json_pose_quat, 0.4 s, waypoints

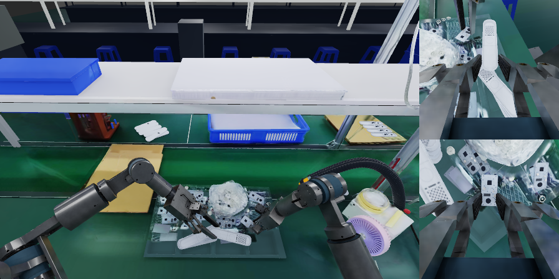R 436 -170 59, 27 20 -94, 75 -66 8, 29. L 401 -16 92, -17 -65 -75, -97 25 0, 35. Base. Camera 49 2 797, 78 0 -63, 0 -100 0
{"right": {"position": [0.436, -0.170, 0.059], "rotation": [0.033, -0.895, -0.412, -0.167], "gripper": 0.029}, "left": {"position": [0.401, -0.016, 0.092], "rotation": [0.282, 0.570, -0.740, 0.220], "gripper": 0.035}, "base": [0.000, 0.000, 0.000]}

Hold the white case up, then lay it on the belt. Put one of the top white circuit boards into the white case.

{"right": {"position": [0.437, -0.170, 0.083], "gripper": 0.020}, "left": {"rotation": [0.282, 0.569, -0.740, 0.220], "gripper": 0.015}}
